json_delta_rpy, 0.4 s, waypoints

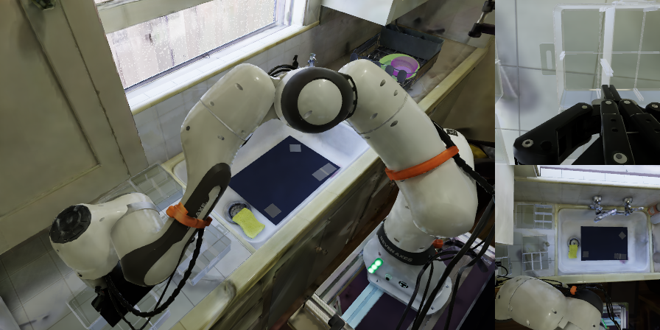R 367 585 85, 3 -2 -100, -14 99 -2, 1. Camera -49 565 868, 51 -46 -73, -67 -74 0

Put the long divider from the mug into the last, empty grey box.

{"arm": {"position": {"x": 0.2, "y": 0.8, "z": 1.7}, "rotation": {"roll": 0.0, "pitch": -0.2, "yaw": 0.0}, "grip": 0.00}}
